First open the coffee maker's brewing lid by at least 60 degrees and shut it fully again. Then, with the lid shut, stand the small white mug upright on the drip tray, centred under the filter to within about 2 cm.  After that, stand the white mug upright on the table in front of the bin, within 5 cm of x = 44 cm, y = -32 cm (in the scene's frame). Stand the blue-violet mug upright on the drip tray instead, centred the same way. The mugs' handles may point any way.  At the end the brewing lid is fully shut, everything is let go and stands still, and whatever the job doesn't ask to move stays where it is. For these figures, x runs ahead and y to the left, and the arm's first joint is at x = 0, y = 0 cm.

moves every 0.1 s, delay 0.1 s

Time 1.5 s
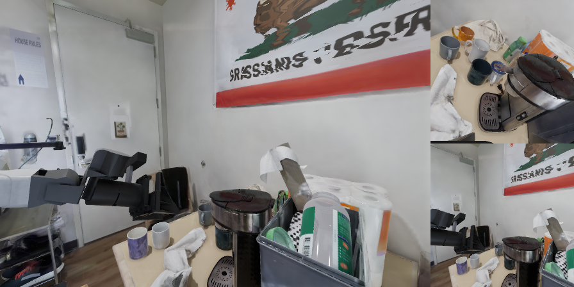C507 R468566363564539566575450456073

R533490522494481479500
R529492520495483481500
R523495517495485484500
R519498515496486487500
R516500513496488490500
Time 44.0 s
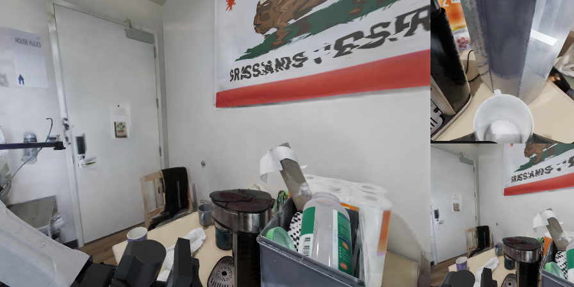C507 R499606322591537519520500402070

R507527464500505502490
R504524471500504503490
R504522470500504502490
R506518470500504500490
R507516472500504500490
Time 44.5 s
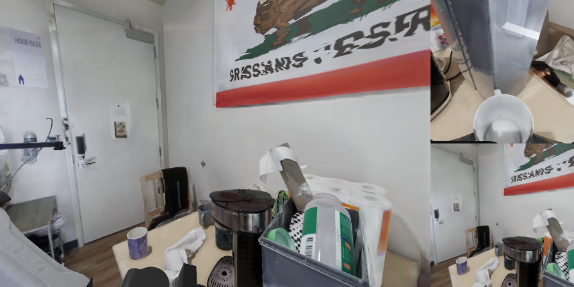C507 R502612311591539514515501401070

R504520479500503500490
R503520488
R502518495500500499490
R500514497
R499513496
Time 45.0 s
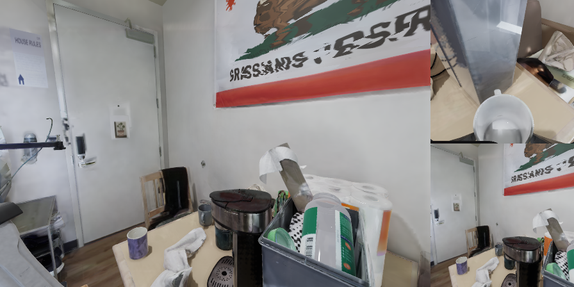C507 R504619305591539511511501401070

R498513496
R497515496
R495517496
R494518497
R494519496
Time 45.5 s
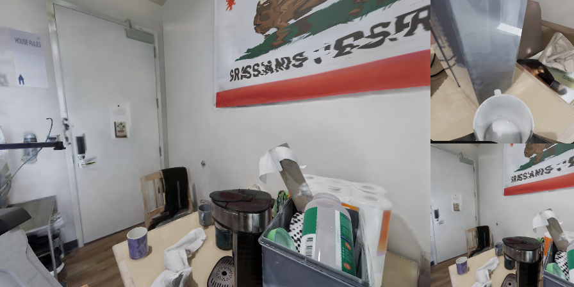C507 R506621304592538511511500401070

R493518497
R493515496
R493512496
R493510496
R493510496
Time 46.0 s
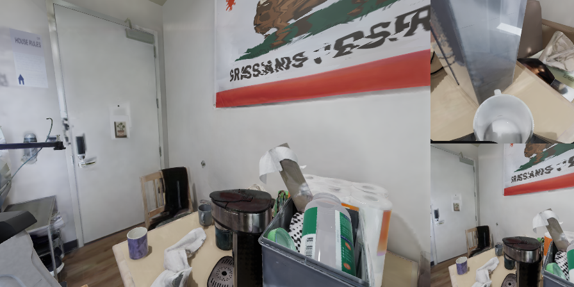C507 R506623304592538511511500401070

R493511497
R494510497
R496507498
R498503500
hold
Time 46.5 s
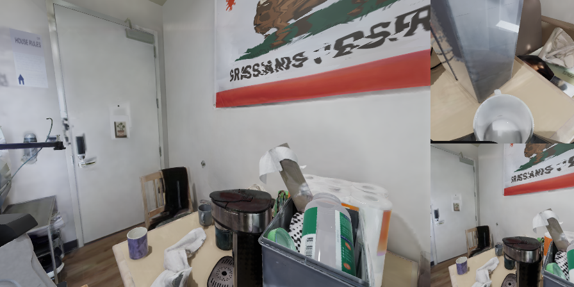C507 R504625303591539510511501401070

hold
hold
R500500500500500500514
R500500500500500500505
R500500500500500500505
hold
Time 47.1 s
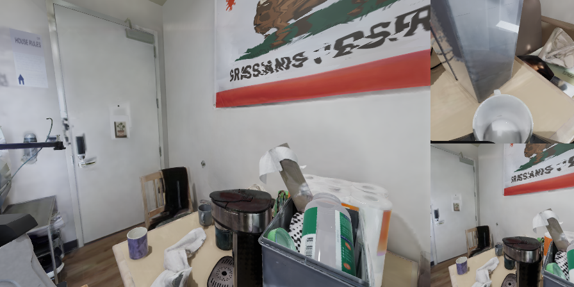C507 R504625303592538510511501401072

R498503500
R497505500
R497505500
R497505500
R497505500
R497505500
R497505499
R497505500
R497505500
R497505499
R497505500
R497505500
R497505500
R497504499
R497504500
R499502500
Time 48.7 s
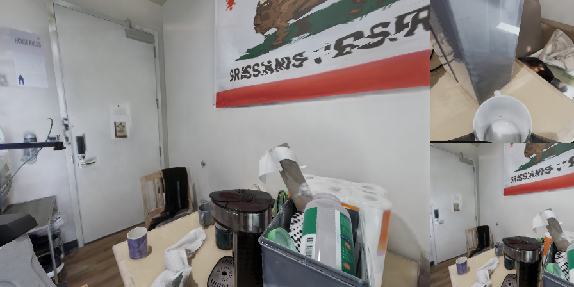C507 R504625304592538511511501401073

hold
R502497499
R502497499
R502497500
R502497500
R502497500
R502497500
R502497500
R501497500
R499494500
R496491499
R487481498
R480469497
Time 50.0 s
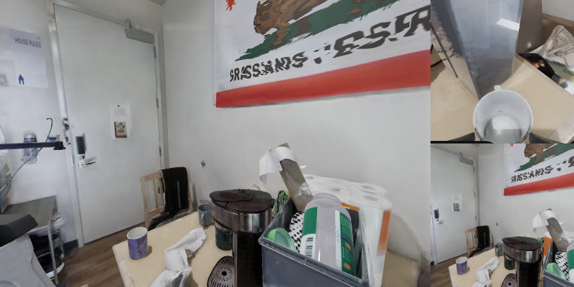C507 R502627304590541511511501401073

R475454496
R473448495
R468455505500496499500
R463468514500493503500
R456480533500486505500
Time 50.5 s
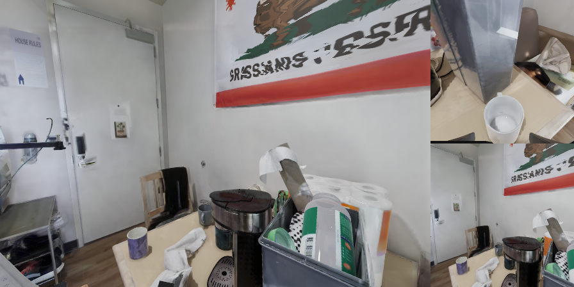C507 R492608303593535511512500401073

R452485548500480506500
R448486562500475506500
R447484564499474505500
R446483562499475504500
R445485560499475504500
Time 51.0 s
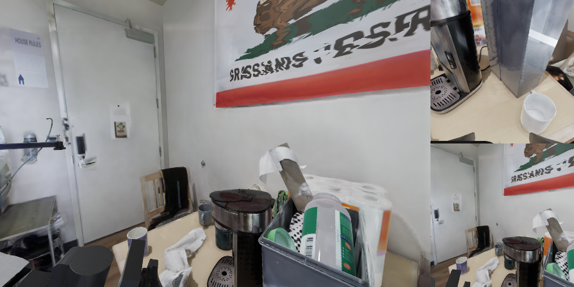C507 R478600321588536531533500406073

R443490559499476505500
R442493558498477506500
R440498556497479506500
R440501554497481507500
R441505550496485506500
